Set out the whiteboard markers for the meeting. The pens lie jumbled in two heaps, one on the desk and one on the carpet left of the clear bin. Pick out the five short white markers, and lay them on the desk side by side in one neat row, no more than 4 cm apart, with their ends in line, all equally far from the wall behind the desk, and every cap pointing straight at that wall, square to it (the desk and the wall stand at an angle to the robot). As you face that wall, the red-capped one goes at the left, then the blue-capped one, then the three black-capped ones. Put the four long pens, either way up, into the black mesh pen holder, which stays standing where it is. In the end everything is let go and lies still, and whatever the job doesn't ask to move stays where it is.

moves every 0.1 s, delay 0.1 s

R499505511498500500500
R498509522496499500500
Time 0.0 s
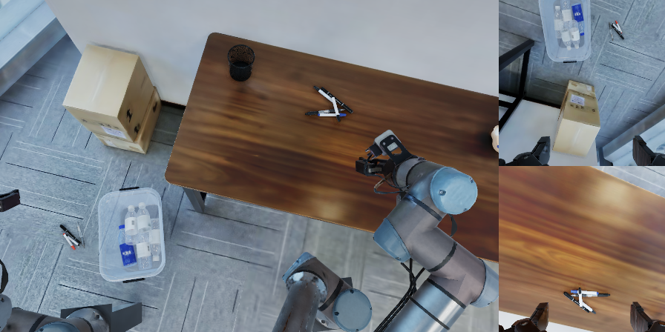C572 R588714324495587548401501488087 L354717296495588548401500490088

R495520549491498499500
R493528572487497498500
R491536591483497498500
R489542603481497497500
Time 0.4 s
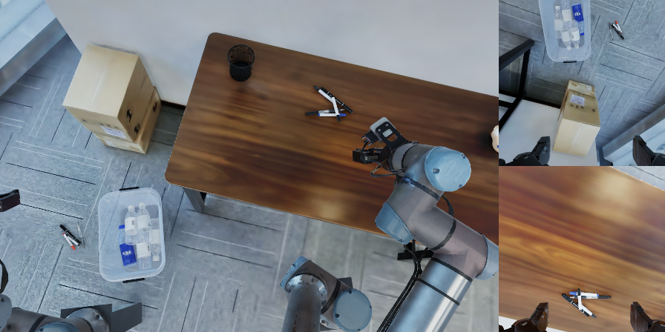C572 R587718334495590543401501487087 L354717296495588548401500490088

R487546610480497497500
R486548613479496497500
R486549615479496497500
R486549615478496497500
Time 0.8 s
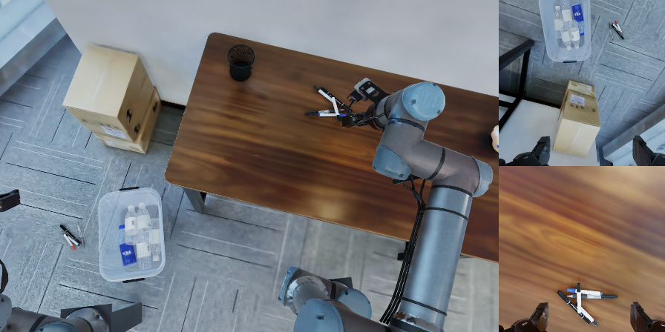C572 R584729363496597525401500484087 L354717296495588548401500490088

R486548611479496497500
R487547607480497497500
R489539588483497497500
R491532570487498497500
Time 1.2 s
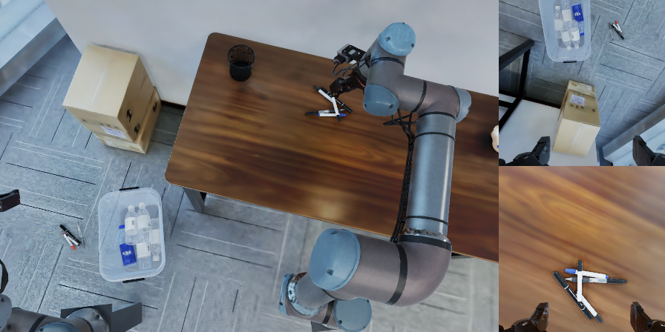C572 R581740389498600507402500481087 L354717296495588548401500490088

R494522545491498498500
R496514527495499499500
R498508514
R499504507
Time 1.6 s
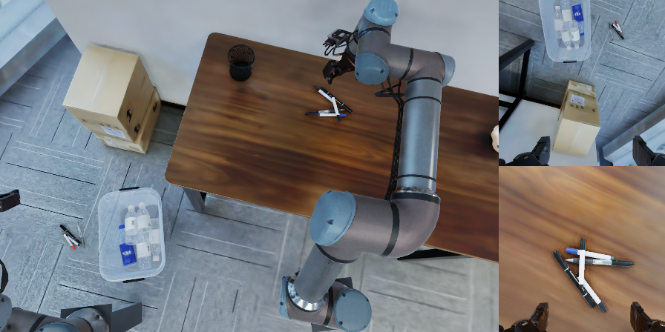C572 R580745400500600500402500479087 L354717296495588548401500490088

R499502503
R499501502
hold
hold
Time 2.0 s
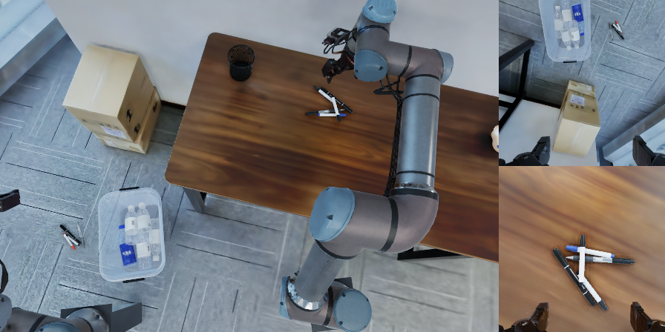C572 R579746401500600500402500479087 L354717296495588548401500490088

hold
hold
hold
R500500500500500500460
R500500500500500500460
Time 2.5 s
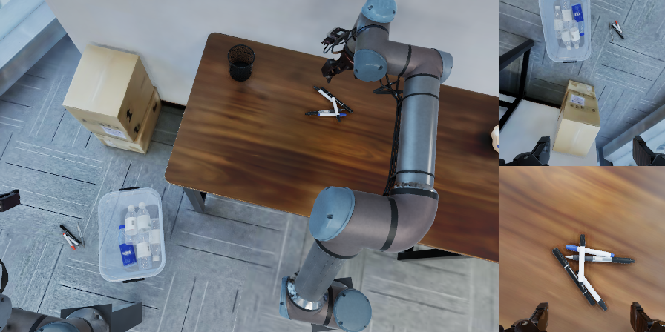C572 R579746401500600500402500479087 L354717296495588548401500490088

R503511493500500500460
R505522487
R510546474500501500460
R515565463500502500460
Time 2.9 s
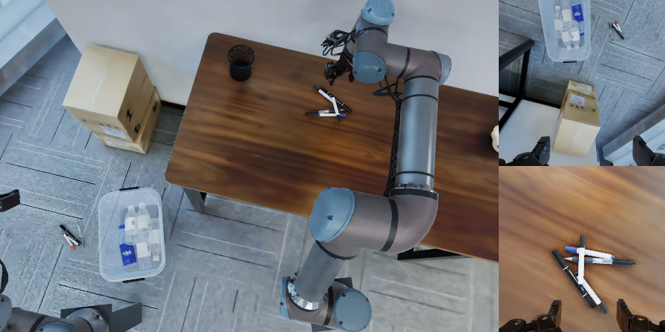C572 R580749399500600500402500479047 L354717296495588548401500490088

R514571464500502500474
R512570468500502500475
R508559477500501500479
R505548485501501500491
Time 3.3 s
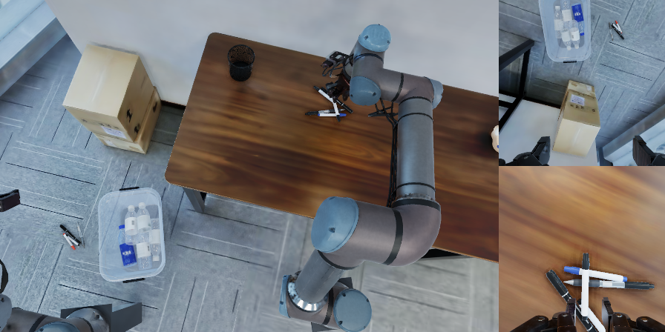C572 R583766391500600499402500481022 L354717296495588548401500490088

R503535492
R502525496
R502515498
R501508499
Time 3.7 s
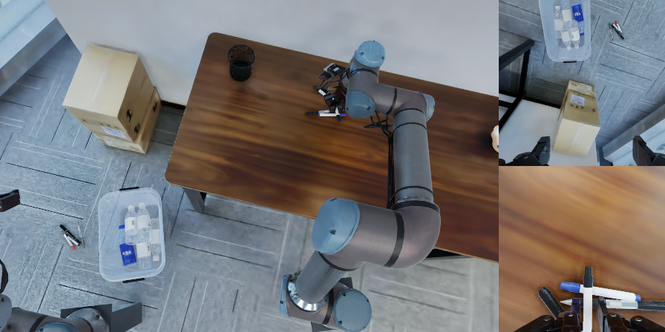C572 R583774389500600500402500481022 L354717296495588548401500490088

R501505499
R501503500
hold
hold
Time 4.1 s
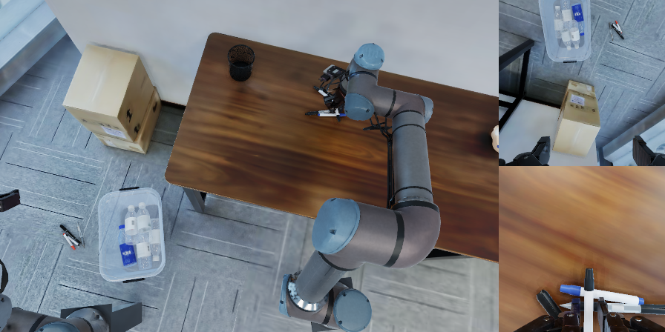C572 R584776389500600500402500481022 L354717296495588548401500490088

hold
hold
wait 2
R499499500500500500478
R499499500500500500478
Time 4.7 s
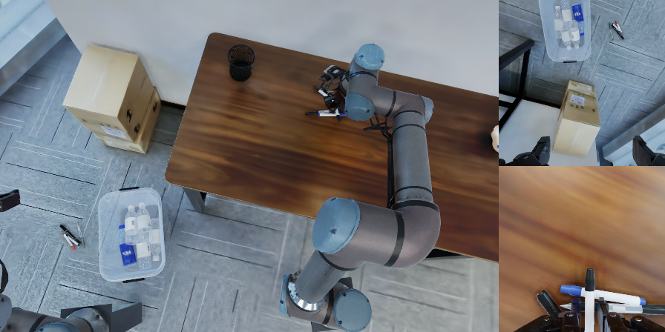C572 R584776389500600500402500481022 L354717296495588548401500490088

R499499500500500500478
hold
R500497500500500500486
R500495500500500500491
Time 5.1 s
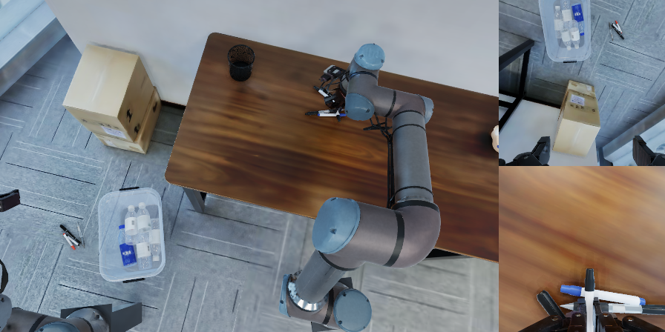C572 R584776389500600500402500482009 L354717296495588548401500490088

R500489500500500500491
R500483500500500500491
R500468501
R500455502
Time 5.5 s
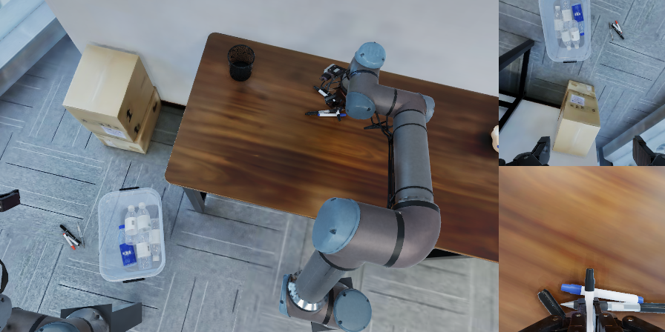C572 R584774389500600500402500482009 L354717296495588548401500490087

R499442505
R498432508
R498439509
R498448508
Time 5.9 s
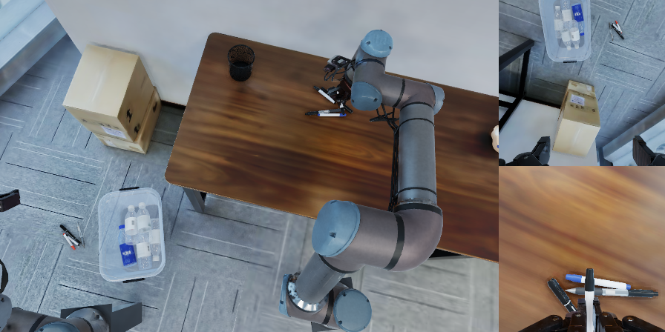C572 R584759391500600500402500482009 L354717296495588548401500490087

R498465505
R499479503
R499490502
R500495501
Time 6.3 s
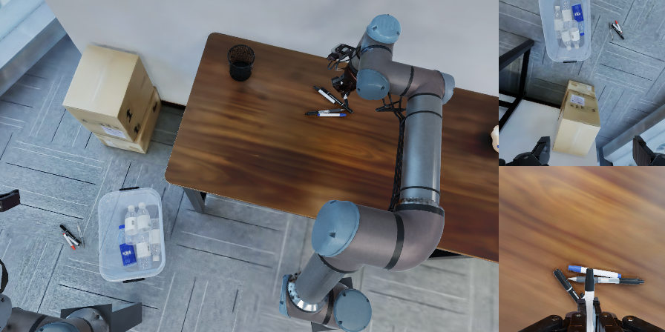C572 R583751392500600500402500482009 L354717296495588548401500490087

hold
hold
hold
hold
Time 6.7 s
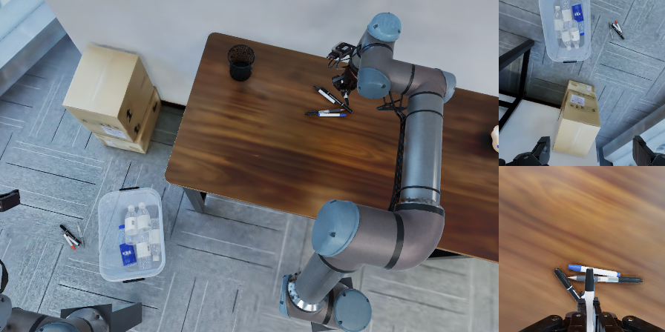C572 R583750392500600500402500481009 L354717296495588548401500490087

hold
R492501496500494500491 L497511501
R485502492500488500491 L494522501499499500500
R463504480500472500491 L487548503497498500500
R444504470500457500491 L480571504495497499500
R424505459500443500491 L475591505494496499500
R411506452501432500491 L472603505493496499500
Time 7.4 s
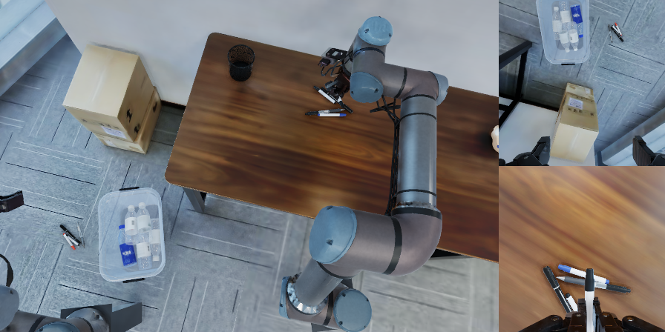C572 R576752388499600500407499462009 L351726297495589546401500488087

R403506447501426500491 L470610505492495499500
R399507444501422500491 L469613505492495499500
R396507443501420500491 L468615504492495499500
R395507442501419500491 L468615504492495499500
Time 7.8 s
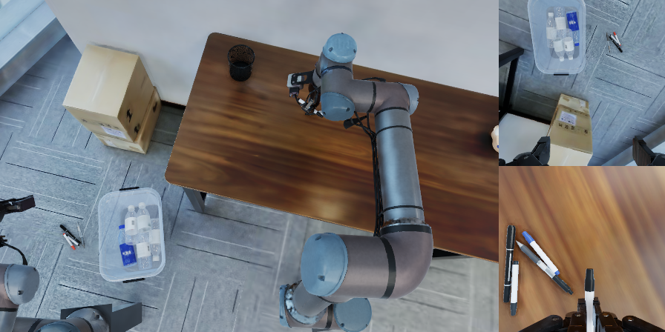C572 R553753376499600500445499417009 L344752298494591540401500485087

R395507442500419500491 L468616504492496499500
R395507442500419500491 L468616503492496499500
R395508442500419500491 L469616503493496498500
R395508441500419500491 L469615503493495498500
